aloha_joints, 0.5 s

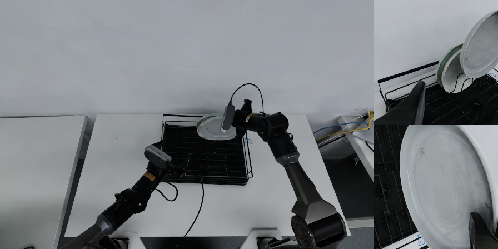R joints 17 97 -99 1 58 -64, 439 -153 292, 58 19 -79, 81 -21 55, 10. L joints -41 69 -41 -36 -13 32, 315 66 278, 82 -53 -24, -54 -84 1, 102. Camera 57 39 909, 50 -2 -87, 0 -100 2
[-0.711, 1.207, -0.708, -0.623, -0.229, 0.563, 0.99, 0.302, 1.689, -1.733, 0.017, 1.012, -1.118, 0.10]

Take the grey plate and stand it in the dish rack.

[-0.711, 1.207, -0.708, -0.623, -0.229, 0.563, 1.00, 0.322, 1.661, -1.600, -0.014, 0.898, -1.103, 0.00]
